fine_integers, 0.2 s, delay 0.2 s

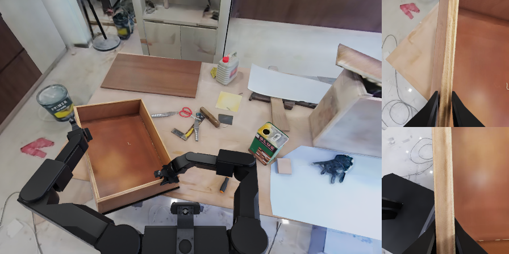R 329 134 154, -26 61 -75, 91 41 1, 17. L 523 555 274, 42 31 -86, 51 -86 -6, 17. Camera -88 -12 1278, 57 -1 -82, 0 -100 1
32933,13416,15386,-13554,-20886,-5186,1684,52330,55523,27420,-27559,-7359,-7377,1747

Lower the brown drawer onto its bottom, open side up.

32367,15081,14448,-14199,-21788,-4619,0,52474,56618,24636,-28481,-7875,-8501,0
